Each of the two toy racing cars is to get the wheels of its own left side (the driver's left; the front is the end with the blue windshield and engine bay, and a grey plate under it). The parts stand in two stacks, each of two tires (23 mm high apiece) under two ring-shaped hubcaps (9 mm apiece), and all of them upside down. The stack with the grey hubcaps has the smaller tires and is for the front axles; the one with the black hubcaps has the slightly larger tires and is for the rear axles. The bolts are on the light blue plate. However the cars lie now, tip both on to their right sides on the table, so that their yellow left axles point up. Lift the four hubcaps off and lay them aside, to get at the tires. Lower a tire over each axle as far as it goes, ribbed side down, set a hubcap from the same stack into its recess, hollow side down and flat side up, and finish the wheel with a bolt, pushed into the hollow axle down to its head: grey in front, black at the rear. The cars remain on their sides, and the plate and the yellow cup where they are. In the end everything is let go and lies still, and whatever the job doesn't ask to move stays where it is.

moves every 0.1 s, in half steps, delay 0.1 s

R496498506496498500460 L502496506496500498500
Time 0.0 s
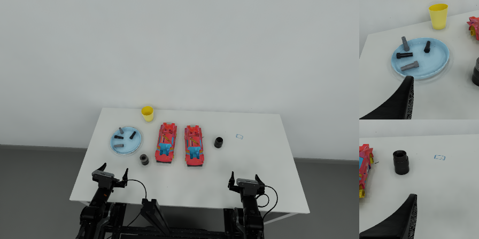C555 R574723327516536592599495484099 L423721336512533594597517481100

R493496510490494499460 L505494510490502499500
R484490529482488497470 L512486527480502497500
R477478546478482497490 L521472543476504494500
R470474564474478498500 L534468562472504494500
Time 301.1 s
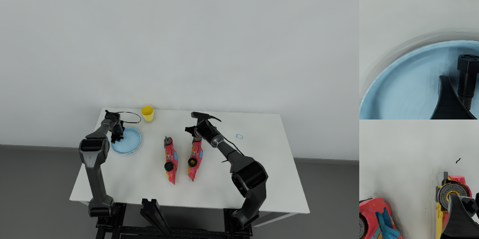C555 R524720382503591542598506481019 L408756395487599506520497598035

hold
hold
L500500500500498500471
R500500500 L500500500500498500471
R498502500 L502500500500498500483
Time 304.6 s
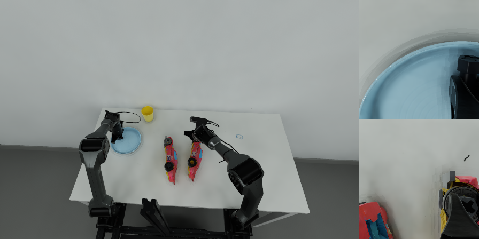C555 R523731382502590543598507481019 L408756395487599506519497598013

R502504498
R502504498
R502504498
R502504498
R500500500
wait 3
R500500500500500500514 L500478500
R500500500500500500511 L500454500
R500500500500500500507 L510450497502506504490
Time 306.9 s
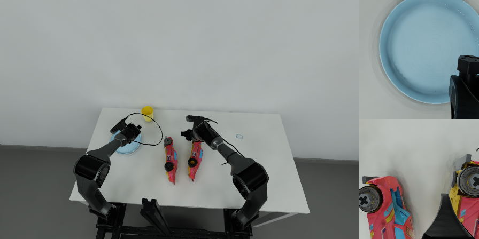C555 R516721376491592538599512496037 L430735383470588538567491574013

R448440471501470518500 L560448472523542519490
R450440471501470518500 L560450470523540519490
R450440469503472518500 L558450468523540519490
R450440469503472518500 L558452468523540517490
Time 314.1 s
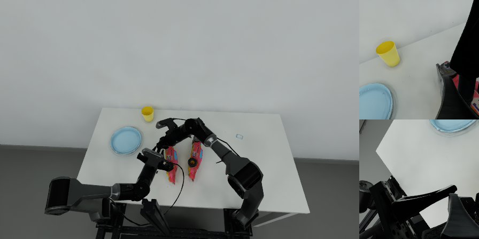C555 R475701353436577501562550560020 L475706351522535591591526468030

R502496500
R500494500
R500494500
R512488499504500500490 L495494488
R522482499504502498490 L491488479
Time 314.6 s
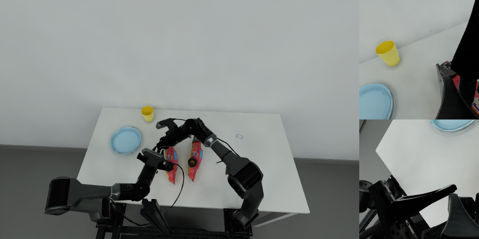C555 R475701353436577501562551560020 L475706351522535591591526468030

R550488495509504491490 L465478480494496498540
R574500491513508485490 L437474488486492497540
R576508495515510483490 L436480496484490499540
R582518497517510481490 L426484507482490499526
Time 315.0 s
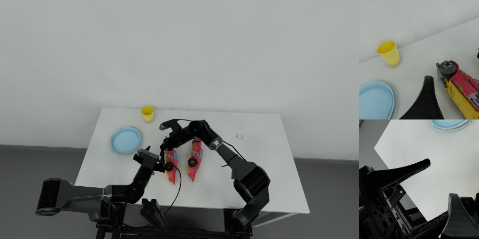C555 R481698349438579505564547561020 L471701348523537590591523467070

R586526499519512481490 L421486513482488499514
R588526501521512481490 L419482515480492495500
R590526500525512480490 L429484510480494495500
R590526500525512480490 L434488506482496493500
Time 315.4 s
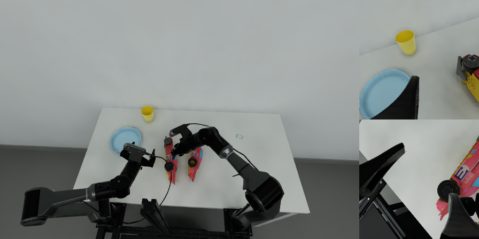C555 R493702346446583512570537561020 L458698350517543589594520472089

R590526500525514480490 L440490502484496493500
R588526501525514482490 L446490497485498491500
R590526500525514482490 L450490495487498491500
R588524501525512482490 L454490495487498491500
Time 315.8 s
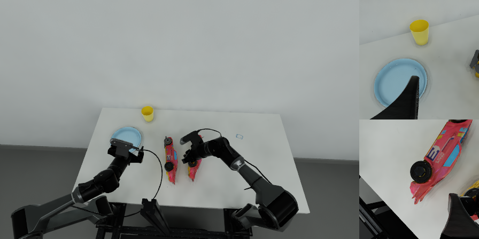C555 R508707343457587525577520561020 L444695351513551585596515477089

R574526505523510483490 L451490493489496491500
R563530508521510485490 L447488491489494489500
R533524514515508489490 L447488489491492489500
R509518519512506493490 L451488489493492488500
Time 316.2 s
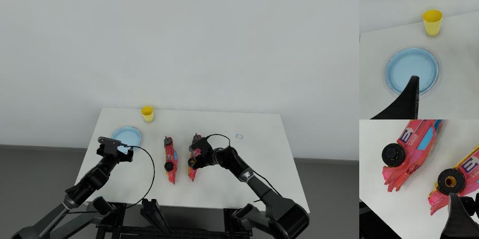C555 R520712341466587535580508559020 L433694350509557582598511482089

R499506520508502498490 L457490491495492488500
R497502516506500500490 L465490492497494488500
R499504512 L480490497499496490500
R499504512 L486490499501496490500
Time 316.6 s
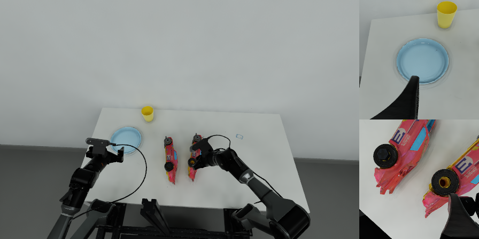C555 R520713342467587538581505558020 L424693348506561579599507488089

R499504512 L486490499501496492500
R499504510 L484492499501496492500
R500504508 L488494499502496494500
R500502506 L492492500502496494500
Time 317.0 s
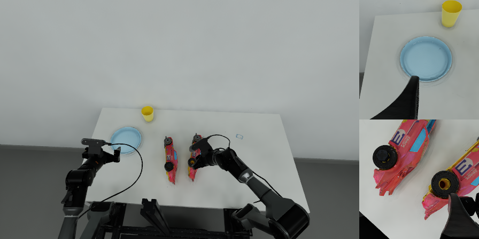C555 R520713343467586538581505558020 L420693347504561579599505491089

R502502504 L490492501502496494500
L488492501502496494500
L492492500504496494500
L498492502504498494500
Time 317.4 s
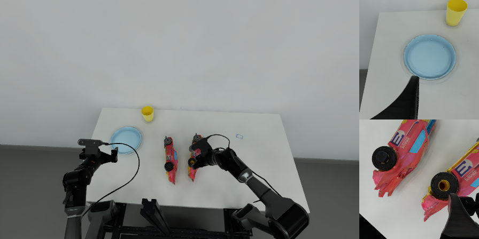C555 R520713343467586539581505558020 L418693346503562578600504493089

L502492504504500494500
L504494506504500496500
L504492506504500496500
L504492506504498496500
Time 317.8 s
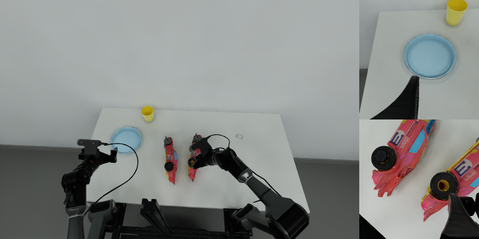C555 R520713343468586539581504558020 L418693346503562578600503493089

L500494506
L500494506
L496496504
L498498502
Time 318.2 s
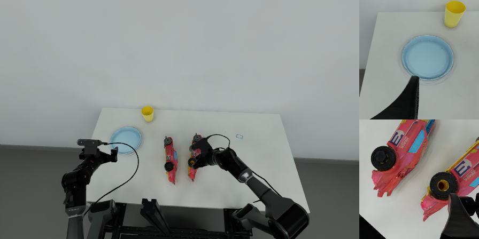C555 R520713343468586539581504558020 L418692346504562579600501494089

hold
hold
hold
hold
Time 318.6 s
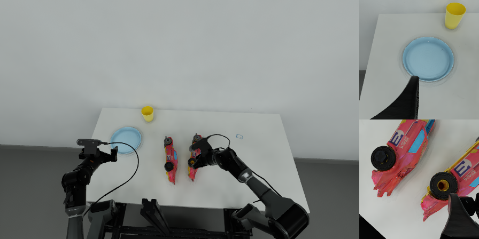C555 R520713343468586539581504558020 L418692347504561579600501494089

R494504502
R488510505
R481518509
R477520509
R474520508
R478516505500500500490
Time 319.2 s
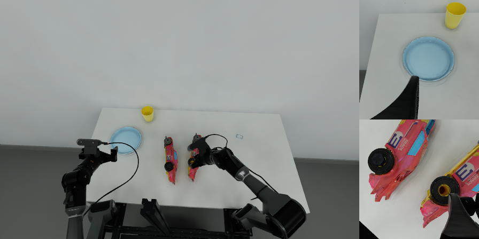C555 R519716345468586539581503558020 L418692347504561579600501494089

R482514503
R484514503
R486514503
R488512501
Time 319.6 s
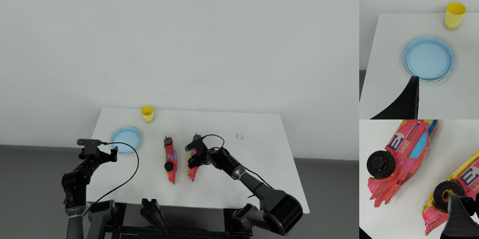C555 R516719346469587539581503558020 L418692347504561579600501494089

R490512499
R492510499
R494510496
R496510496
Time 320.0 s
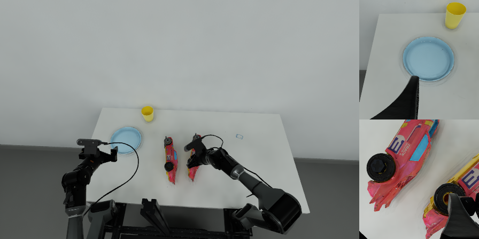C555 R515719347468586540581503558020 L418692347504561579600501494089

R498510494
R498510494
R500510494
R500510492
R500510494
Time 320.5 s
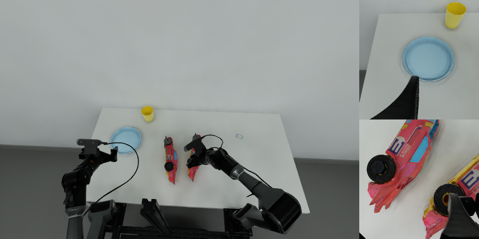C555 R515719347468585541581503558020 L418692347504561579600501494089

R500510494
R502508494
R502508494
R502508494
